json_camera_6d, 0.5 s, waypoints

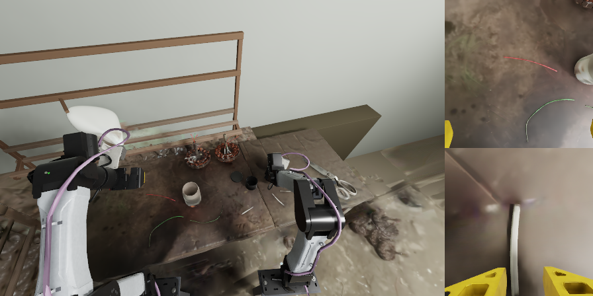R 271 146 919, 28 14 95, 87 37 -31, 24. L -322 101 586, -4 20 98, 100 -5 5, 94. Camera 817, 0 -65 -76
{"right": {"position": [0.271, 0.146, 0.919], "rotation": [0.398, -0.917, 0.014, 0.873, 0.374, -0.314], "gripper": 0.024}, "left": {"position": [-0.322, 0.101, 0.586], "rotation": [-0.060, -0.978, 0.198, 0.997, -0.052, 0.049], "gripper": 0.094}}

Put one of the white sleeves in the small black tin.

{"right": {"position": [0.266, 0.153, 0.930], "rotation": [0.385, -0.922, 0.050, 0.885, 0.353, -0.303], "gripper": 0.023}, "left": {"position": [-0.322, 0.101, 0.586], "rotation": [-0.060, -0.978, 0.198, 0.997, -0.052, 0.049], "gripper": 0.094}}
